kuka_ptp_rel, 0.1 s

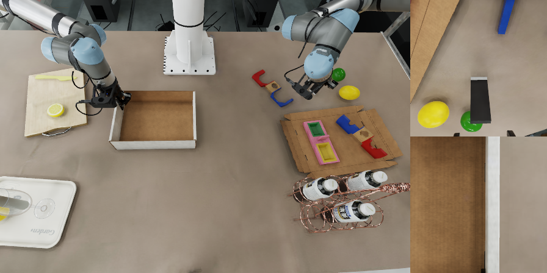R joints 28 -83 111 -75 109 71, 335 -305 37, -1 0 -100, -2 -100 0, 10. L joints -41 -99 -118 -41 -113 17, 295 549 155, -43 56 -71, -80 -60 0, 55. Camera 855 -9 799, -43 7 -90, 6 100 5

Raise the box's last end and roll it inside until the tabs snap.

R: PTP_REL {A1 0.11, A2 -0.12, A3 0.20, A4 -0.02, A5 -0.06, A6 -0.04}
R: GRIP(5.2)
L: GRIP(55.1)
